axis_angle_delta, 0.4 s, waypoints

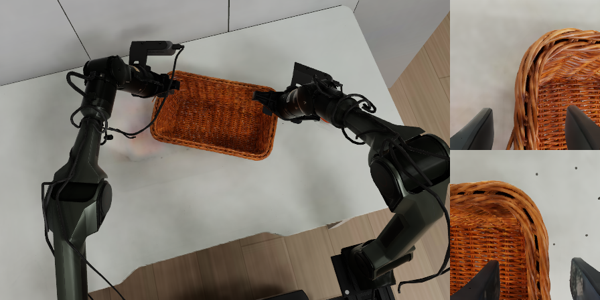R 390 -227 102, 36 13 -92, -46 -84 -30, 46. L 525 28 100, 18 -42 -89, -45 -84 30, 46. Camera 23 12 1013, 31 -9 -95, -28 -96 0

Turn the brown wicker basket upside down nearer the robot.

right position: 0.6 0.1 -1.4; rotation: -0.51 -0.86 0.07 1.2; gripper: 4.5
left position: 0.4 -0.4 -1.3; rotation: 0.76 0.00 0.66 0.7; gripper: 4.5
